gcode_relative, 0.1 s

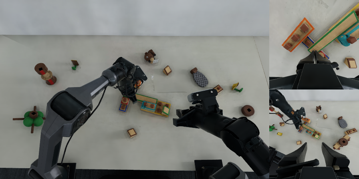R 204 -167 233, 51 31 -80, 26 -94 -20, 44. L 347 46 48, -2 2 -100, -86 -50 0, 0. Camera 2 2 849, 42 1 -91, 1 -100 0

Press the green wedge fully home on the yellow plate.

T1 G91 G1 X0.0 Y0.0 Z0.0 A0.0 B0.0 C0.0 S44.6
T2 G91 G1 X-0.3 Y0.2 Z-0.4 A-0.1 B0.0 C0.0 S0.0
